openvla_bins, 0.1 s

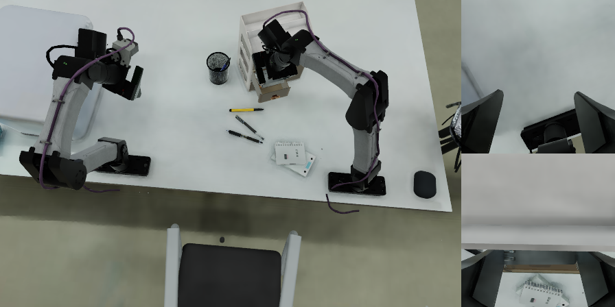R 146 -264 1046, -15 -5 99, 95 -27 13, 82. L -331 -213 945, 26 -17 95, 87 47 -16, 86. Camera 1036, 2 -35 -94

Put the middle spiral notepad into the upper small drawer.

128 127 130 131 127 128 120 128 128 128 128 128 128 255
